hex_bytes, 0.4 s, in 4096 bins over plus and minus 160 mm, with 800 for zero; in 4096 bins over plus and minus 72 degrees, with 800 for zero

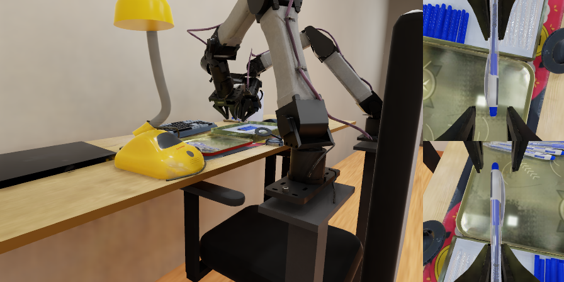R 112 120 993, -31 70 -65, -87 5 48, 8. L 68 102 919, 25 87 42, 87 -2 -49, 26. Camera 198, 0 20 98, 100 0 0

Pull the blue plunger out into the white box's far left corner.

7FD7D17FA80F80680DFFF7F582C7FD800800800B7B
